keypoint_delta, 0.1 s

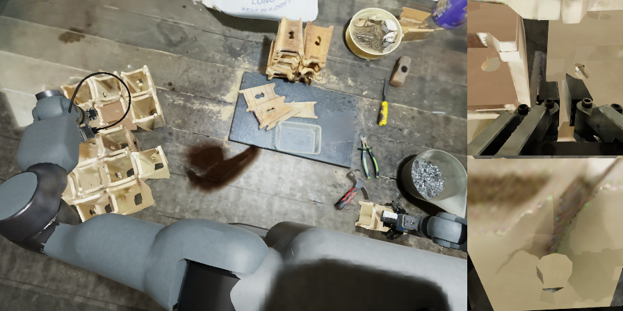R 630 1037 -36, -5 99 9, 24 -7 97, 101. L -523 923 341, -21 93 30, -93 -9 -37, 7. Camera 1069, 3 98 21, 100 -3 0

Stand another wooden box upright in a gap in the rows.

R499507501500500496502499504 L502508501507501501494500496
